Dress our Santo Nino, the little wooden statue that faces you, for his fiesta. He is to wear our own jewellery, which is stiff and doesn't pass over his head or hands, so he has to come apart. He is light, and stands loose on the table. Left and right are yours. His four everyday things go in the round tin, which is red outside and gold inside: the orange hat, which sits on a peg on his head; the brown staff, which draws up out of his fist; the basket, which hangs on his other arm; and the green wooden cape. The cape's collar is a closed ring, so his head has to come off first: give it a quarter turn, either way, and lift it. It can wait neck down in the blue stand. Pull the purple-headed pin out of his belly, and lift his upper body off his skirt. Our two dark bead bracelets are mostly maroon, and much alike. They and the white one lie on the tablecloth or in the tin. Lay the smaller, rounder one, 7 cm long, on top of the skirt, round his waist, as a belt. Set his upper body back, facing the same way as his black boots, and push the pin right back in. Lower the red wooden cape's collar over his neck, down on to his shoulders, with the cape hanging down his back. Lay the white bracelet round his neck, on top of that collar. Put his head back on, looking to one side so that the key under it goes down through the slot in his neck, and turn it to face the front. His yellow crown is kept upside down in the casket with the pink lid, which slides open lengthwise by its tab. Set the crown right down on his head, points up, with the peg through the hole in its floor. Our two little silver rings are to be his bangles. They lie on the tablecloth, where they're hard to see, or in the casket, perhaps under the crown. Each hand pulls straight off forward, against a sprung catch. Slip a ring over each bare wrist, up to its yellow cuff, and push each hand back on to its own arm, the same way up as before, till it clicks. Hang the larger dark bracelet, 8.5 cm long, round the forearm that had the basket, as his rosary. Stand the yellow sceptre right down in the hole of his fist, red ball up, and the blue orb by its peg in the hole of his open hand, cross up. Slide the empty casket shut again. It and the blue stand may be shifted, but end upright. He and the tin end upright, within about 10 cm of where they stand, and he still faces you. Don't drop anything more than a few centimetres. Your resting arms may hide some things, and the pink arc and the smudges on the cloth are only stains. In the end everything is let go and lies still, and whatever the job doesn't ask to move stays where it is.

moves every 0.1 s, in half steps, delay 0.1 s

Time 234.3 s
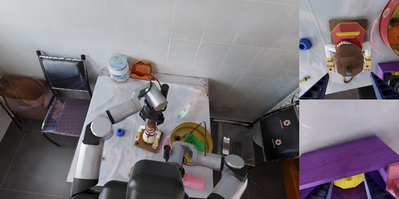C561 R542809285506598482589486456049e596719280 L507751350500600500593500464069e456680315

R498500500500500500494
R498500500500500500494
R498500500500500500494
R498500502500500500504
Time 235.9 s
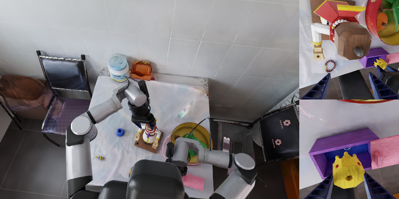C561 R541789288499600491590497457049e603708278 L499753340529593477593467484064e432687316

R487480526527492525500 L474512463477482474500
R486480522527494523500 L474512463475480476500
R484480522527494525500 L474512463476478478500
R482480520525494526500 L472512463478476480500
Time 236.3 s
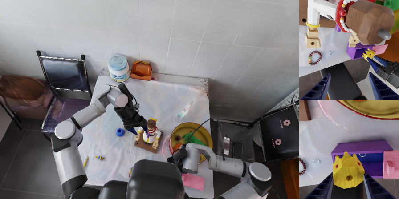C561 R537785294479597511590523464049e611703267 L494755333549581468586450504064e415694311

R482478520525494524500 L472510463478474482500
R476478519525494524500 L472510461478472484500
R474478519525496526500e520494446 L474512461480470484500
R467478516527496525500e515502450 L472512461480470486500
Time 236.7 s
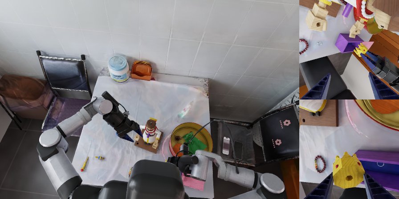C561 R532780300461588528585546474049e617700257 L488757326566569469576442530064e400697302

R461478516527496523500 L472512459479470488500
R449478513525494524500 L474510461479470488500
R443480514525494524500 L472512461479470490500
R433480513525494524500 L472512463479470490500
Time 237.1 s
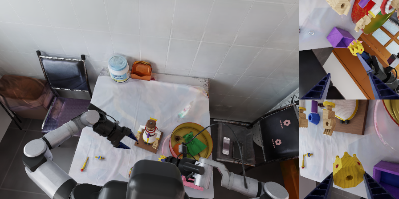C561 R522776304446573543576563489049e618703249 L482759319577559476561442554064e389697291

R431480513525494524500 L472510463481470490500
R458486506514496515500 L483508476487482495500
R462490506514498515500 L495504488496496500500
R443484516522498520500e477574472 L504498498
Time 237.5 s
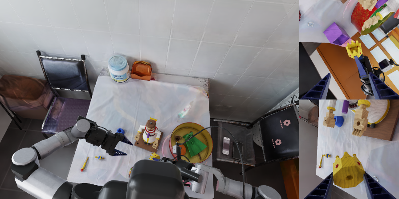C561 R511772307436558550568574502049e616714246 L478760314582554482550445567064e383695283

R454490507514498515500 Le498508496
R457490511513498513500 Le498508496
R449486513520498514500
R451488509516498516500 L500502496
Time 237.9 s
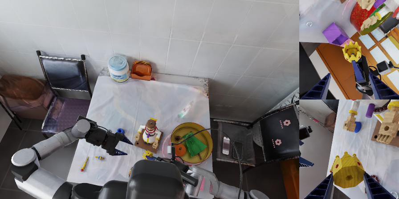C561 R500769309429543556559580514049e611725243 L479760315583554483550445567064e383696283

R474496503507498509500 L500502496
R480498504507498505500
R475494507509498507500
R474496505507498507500
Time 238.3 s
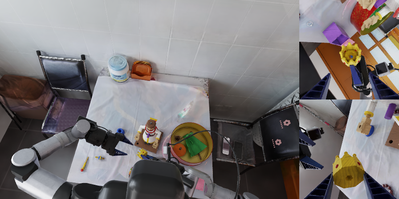C561 R494767310425534557553582520049e607732241 L478760314582554482550445567064e383696283

R480498502507500505500
R484498502506500503500
R488496501504500504500
R488496503
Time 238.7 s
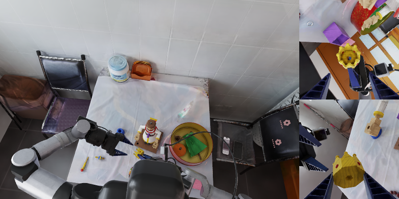C561 R491767311424529558550583524049e604736240 L478760314582554482550445567064e383696283

R488498503502498504500
R488498503504498504500
R490498503504500504500
R494498499
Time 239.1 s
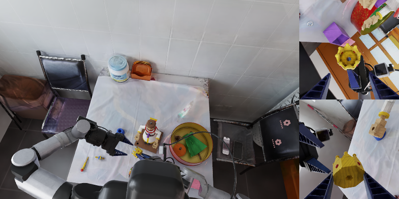C561 R488766312423526558548584526049e603738240 L478760314582554482550445567064e383696283

hold
hold
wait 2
L516512496499498506500
L529522491499496512500
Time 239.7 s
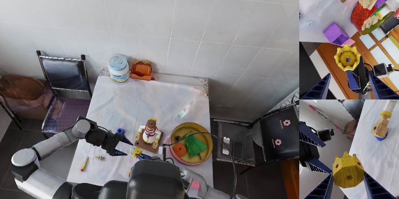C561 R488766311423525558548584526049e602739240 L479761314581556483551447568064e383696283

L523512494501498506500
L519510494500498502500
L520516498500498504500
L521514494
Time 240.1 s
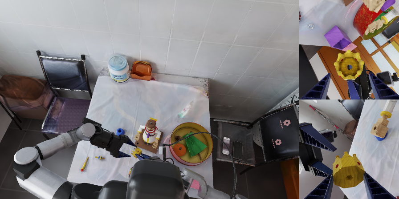C561 R488766311423525558548584526049e602739240 L484765312579559484552449568064e384697285

L514508499
L510508499
L510508501
L512508501
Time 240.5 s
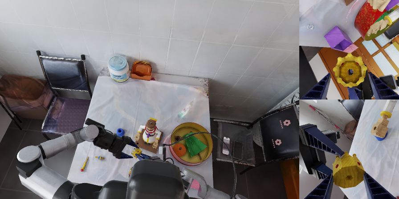C561 R488766311423525558548584526049e602739240 L487766312579559483552449568064e385699286

L510506501
L510506499
L510508499
L510506499
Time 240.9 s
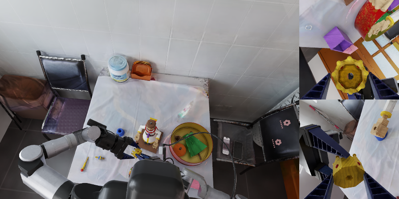C561 R488766311423525558548584526049e602739240 L489768311579559484552449568064e386700287

L504502502500498502494
L500500502500498502494
L500500502500500500488
L500500504500500500488
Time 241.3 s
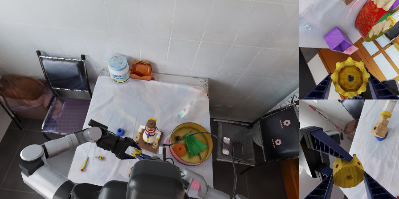C561 R488766311423525558548584526049e602739240 L490768311579560484553449568054e386701288

L500500504500500500488
L498500502500500500488
L498500502500498500488
L498500502500498500494
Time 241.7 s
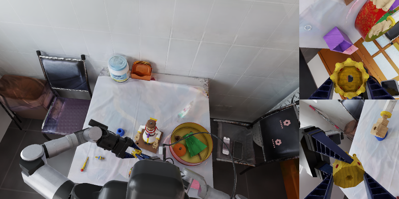C561 R488766311423525558548584526049e602739240 L490768311579559484553449568047e386701288

L498500502500500500494
L498500502500500500494
L498500502500500500504
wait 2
R500500500500500500514
